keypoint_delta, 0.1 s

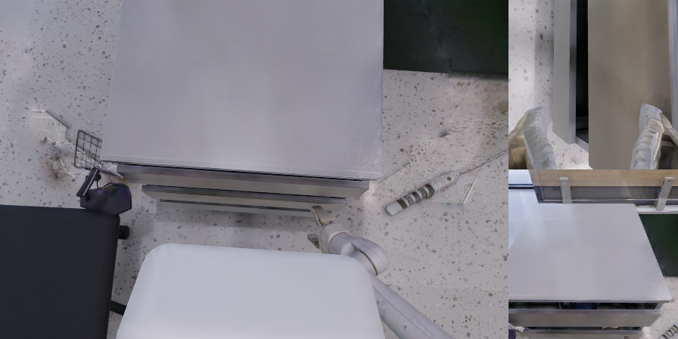R 178 1341 129, -39 79 48, 6 -50 86, 86. Camera 917, 0 98 21, 100 0 0

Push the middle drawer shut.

R500499506498501498499496505
